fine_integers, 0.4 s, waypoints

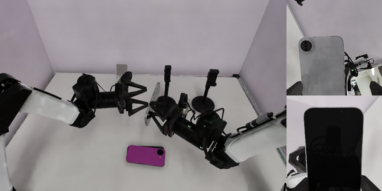R 269 -27 220, 59 80 7, 24 -9 -97, 71. L 301 8 247, 2 -100 9, -28 8 96, 93. Camera -170 4 676, 75 1 -67, 2 -100 1
26866,-2711,21964,-15113,2938,-7097,7098,30102,783,24726,14744,-1965,2492,9332

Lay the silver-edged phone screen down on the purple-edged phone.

26852,-2731,21958,-15113,2938,-7097,4958,31124,-1210,23226,15222,-1684,2305,9440
